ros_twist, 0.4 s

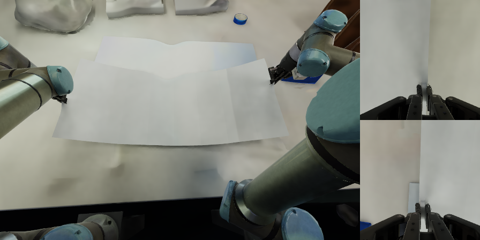R 575 -462 147, 13 0 -99, 3 100 0, 9. L 511 475 145, 13 -1 -99, 3 100 0, 9. Camera 81 24 743, 46 -5 -89, -6 -100 3

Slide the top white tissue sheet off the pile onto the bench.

right_twist: {linear: {x: -0.047, y: 0.006, z: 0.000}, angular: {x: 0.00, y: 0.00, z: 0.00}}
right_gripper: {position: 0.000}
left_twist: {linear: {x: -0.055, y: 0.006, z: 0.001}, angular: {x: 0.00, y: 0.00, z: 0.00}}
left_gripper: {position: 0.000}
